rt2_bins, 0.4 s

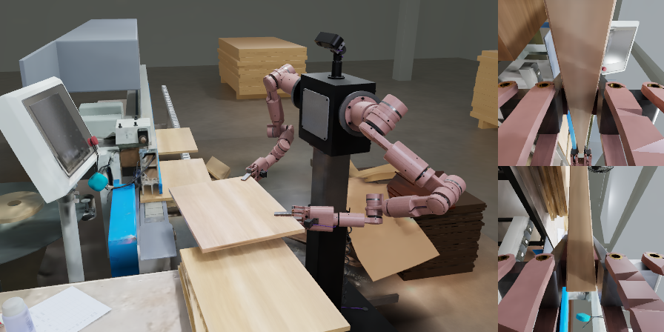R 327 -51 185, 70 71 -2, 2 1 100, 15. L 324 301 183, 89 -45 -1, 2 0 100, 15. Camera 935 1679 923, -32 -88 -34, -94 34 0

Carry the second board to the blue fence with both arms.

0 133 112 127 128 128 125 255 137 112 127 129 127 125 255
